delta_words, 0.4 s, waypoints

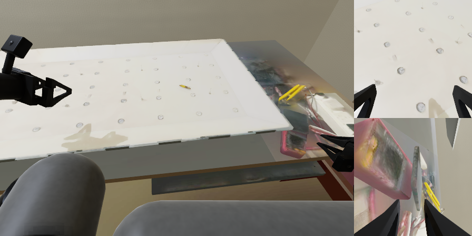R 488 471 351, -47 30 83, 6 -93 37, 28. L -335 286 394, 31 57 76, 92 0 -38, 89. Base. Camera 544, 0 72 70, 100 0 0

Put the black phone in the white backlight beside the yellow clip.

R left 13 down 18 away 20 tipaway 0 open 1 L right 0 close 1 B500500500
